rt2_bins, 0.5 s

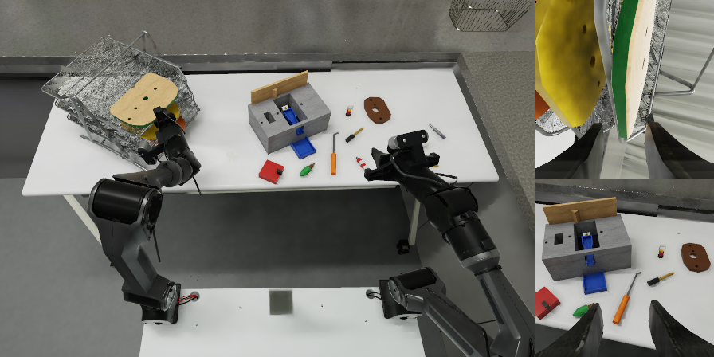R 261 -229 287, 85 20 -48, 24 -97 0, 33. L 456 306 179, 91 37 -21, 14 22 97, 32. Camera -141 47 895, 49 -2 -87, -3 -100 1

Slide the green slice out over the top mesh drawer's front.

0 128 128 128 128 128 128 168 132 131 126 128 128 128 173
